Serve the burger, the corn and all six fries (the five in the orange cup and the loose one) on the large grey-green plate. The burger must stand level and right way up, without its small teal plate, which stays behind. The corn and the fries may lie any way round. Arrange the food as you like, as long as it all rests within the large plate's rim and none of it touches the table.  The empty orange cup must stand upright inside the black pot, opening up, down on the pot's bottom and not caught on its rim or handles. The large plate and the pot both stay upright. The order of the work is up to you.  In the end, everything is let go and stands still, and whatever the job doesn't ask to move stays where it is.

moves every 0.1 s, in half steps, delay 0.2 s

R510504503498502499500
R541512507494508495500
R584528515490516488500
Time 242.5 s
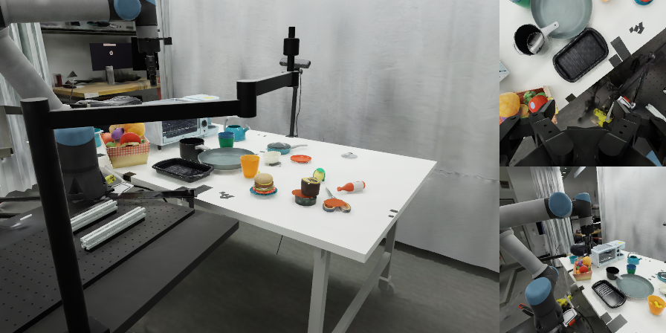C518 R411534591502600501526500404085

R637548526483528480500
R688574536477538470500
R729600543474550462500
R688584536479540467500
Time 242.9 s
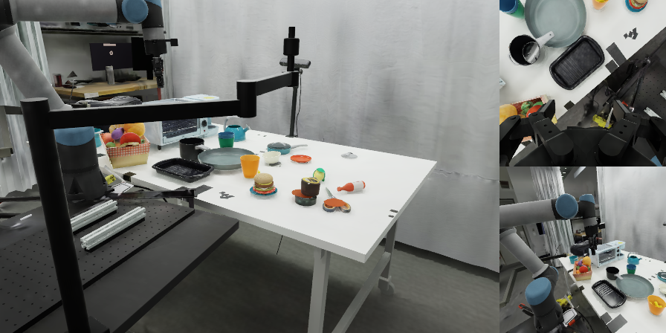C518 R422537594508600496519494402085

R705604537478546460500
R716626538478552455500
R673606530483542462500
R686628530482548455500
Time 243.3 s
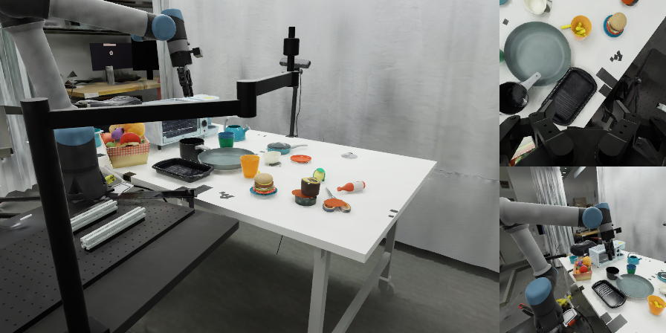C518 R448549598521596483498483401085

R687648529483552449500
R691670526483556440500
R648640518488544452500
R632644512489544450500
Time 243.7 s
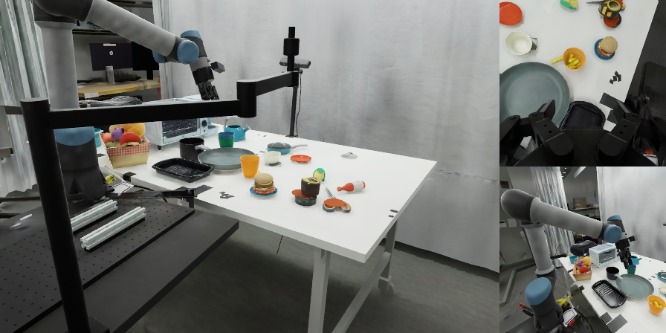C518 R471565602534589470474479406085

R613642507491540451500
R599640503493538452500
R580630500494534454500
R557602497496526464500
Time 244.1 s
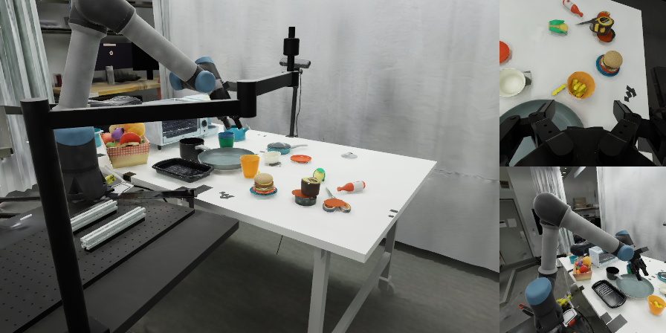C518 R487582603546579459453483414085

R535570497498518477500
R517542497498510486500
R507524499499506493500
R502512501
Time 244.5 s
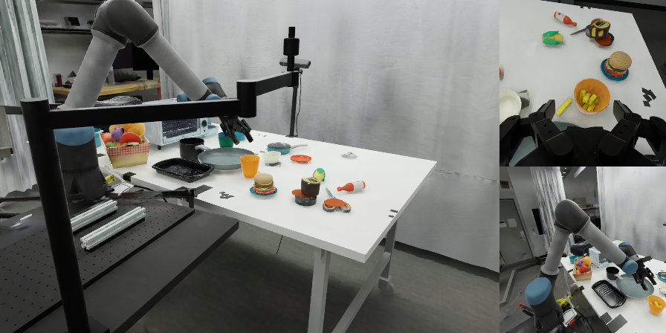C518 R494593603552571453442489419085

R500508500
R497506501
R497504501
hold
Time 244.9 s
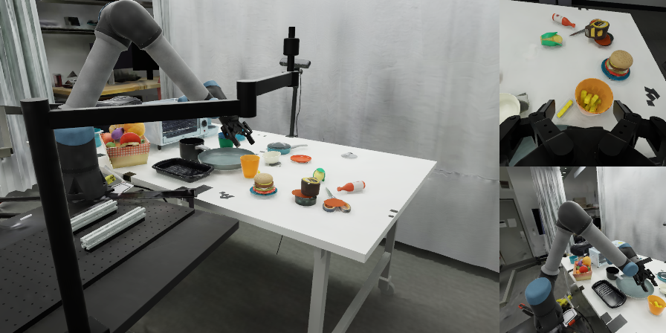C518 R495594603552570452441490420085

hold
hold
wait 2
R507510499499498502460
R516518499499498502460
